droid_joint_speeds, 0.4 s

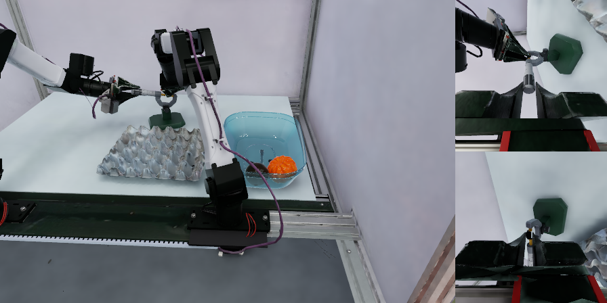R joints 27 127 115 -49 16 106, 505 -64 125, 55 -4 -83, -83 -13 -54, 12. L joints -16 113 68 17 54 115, 467 47 144, 27 -92 -28, -6 27 -96, 24. Camera -552 -333 565, 84 5 -55, 5 -100 0

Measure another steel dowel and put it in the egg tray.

[-0.01, 0.01, 0.01, 0.00, 0.00, -0.01, 1.00, 0.00, 0.00, -0.01, 0.04, 0.01, -0.02, 1.00]
